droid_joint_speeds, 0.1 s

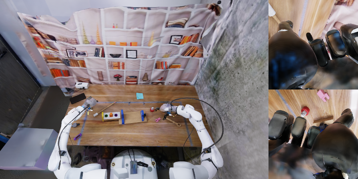R joints -40 -61 -7 -101 -22 35 50, 513 -242 187, -17 30 -94, -87 -50 0, 91, tips 32 -116 241, 30 -226 240, 36 -146 143, 59 -145 137, 72 -151 119. L joints 39 57 7 -88 69 -36 -12, 634 395 166, 34 27 -90, 90 -38 22, 42, tips -47 147 226, -45 201 224, -21 159 126, 2 160 127, 18 171 111. Camera -65 37 1289, 62 -3 -78, -2 -100 2

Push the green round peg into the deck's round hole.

[0.00, 0.00, 0.00, 0.00, 0.00, 0.00, 0.00, 0.02, 0.000, 0.000, 0.000, 0.000, 0.000, 0.000, 0.000, 0.000, 0.000, 0.000, 0.000, 0.000, 0.000, 0.000, 0.000, -0.47, -0.21, 0.14, 0.67, -0.31, -0.16, -0.37, 0.53, 0.000, 0.000, 0.000, 0.000, 0.000, 0.000, 0.000, 0.000, 0.000, 0.000, 0.000, 0.000, 0.000, 0.000, 0.000]
